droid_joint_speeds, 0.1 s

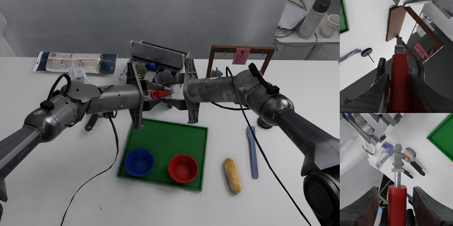R joints 33 115 -84 67 44 41, 449 -14 182, 35 77 -53, -78 -8 -62, 37. L joints -20 104 -78 -72 35 -48, 432 12 198, 47 -73 -50, 79 9 61, 19. Camera 39 -18 722, 54 0 -84, 0 -100 0

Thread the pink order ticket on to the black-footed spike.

[-0.21, -0.35, 0.23, -0.29, -0.09, -0.05, 0.65, 0.00, 0.00, 0.00, 0.00, 0.00, 0.00, 1.00]
